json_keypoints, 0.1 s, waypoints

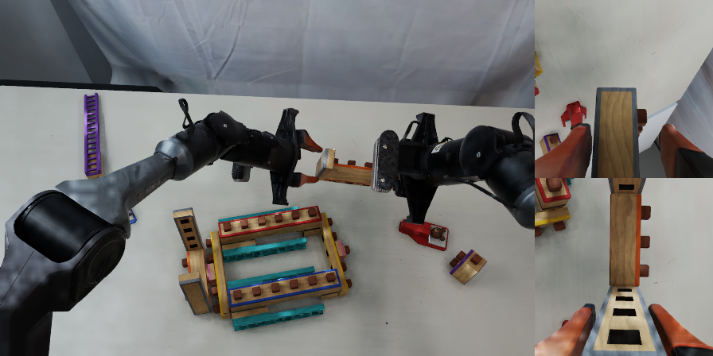R 390 -199 191, 46 25 -85, 89 -10 45, 31. L 439 -69 138, 28 -71 -64, 88 -8 47, 44. Camera -7 -9 758, 55 3 -83, 5 -100 0
{"right": {"points": [335.6, -229.4, 292.9, 367.8, -196.5, 179.1, 413.1, -201.5, 201.9]}, "left": {"points": [405.4, 16.3, 214.7, 467.3, -72.0, 152.9, 410.6, -66.9, 122.6]}}

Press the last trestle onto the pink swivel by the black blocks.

{"right": {"points": [335.0, -228.2, 297.0, 380.7, -197.0, 190.0, 398.5, -199.5, 198.8]}, "left": {"points": [388.4, 46.5, 244.5, 447.5, -43.8, 182.5, 396.5, -27.8, 145.0]}}
